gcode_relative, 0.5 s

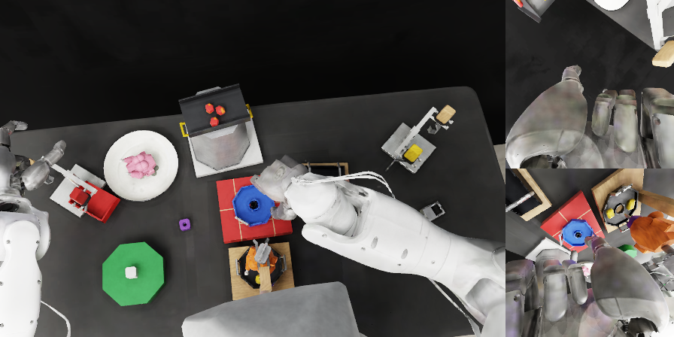R 421 -52 134, -2 4 -100, -97 -24 1, 30, tips -42 -75 198, -39 -112 197, -19 -77 100, 0 -79 94, 19 -84 81. L 580 370 233, 64 -46 -62, 57 82 -2, 74, tips -54 58 200, -53 144 200, -17 76 101, 2 78 95, 21 81 85. Camera 181 25 1073, 32 -5 -95, -16 -99 0

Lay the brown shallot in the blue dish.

T1 G91 G1 X-14.0 Y15.5 Z-9.4 A8.1 B0.3 C-4.3 S32.1
T2 G91 G1 X0.0 Y0.0 Z0.0 A0.0 B0.0 C0.0 S76.7
